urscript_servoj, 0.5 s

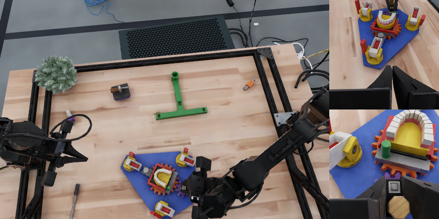R joints 33 108 56 -2 31 35, -150 -51 52, 17 70 -69, 97 -23 0, 18. L joints -11 27 27 -35 2 1, -54 238 166, -20 -77 -60, -97 25 1, 0. Camera -247 8 884, 41 -3 -91, -10 -99 -2
servoj([0.5830, 1.8768, 0.9718, -0.0340, 0.5460, 0.6177]) # right
rq_move(199) # right
servoj([-0.1922, 0.4687, 0.4710, -0.6186, 0.0363, 0.0224]) # left
rq_move(255) # left

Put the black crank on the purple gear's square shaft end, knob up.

servoj([0.5821, 1.8784, 0.9734, -0.0367, 0.5451, 0.6177]) # right
rq_move(159) # right
